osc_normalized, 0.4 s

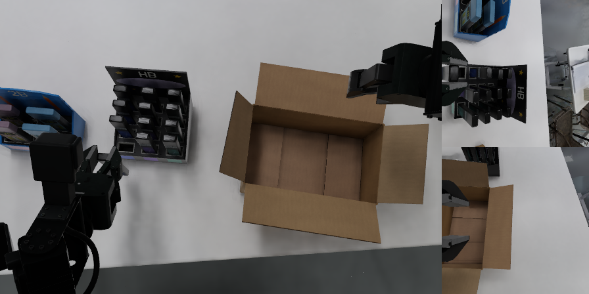R 534 -172 265, 22 22 -95, -10 -96 -25, 39. L 460 197 181, 71 -5 -71, -8 -100 0, 23. Camera 326 28 803, 24 -1 -97, 0 -100 0

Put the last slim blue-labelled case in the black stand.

[0.000, 0.000, 0.000, 0.000, 0.000, 0.000, 0.25, 0.071, -0.007, -0.006, 0.000, 0.000, 0.000, 0.81]
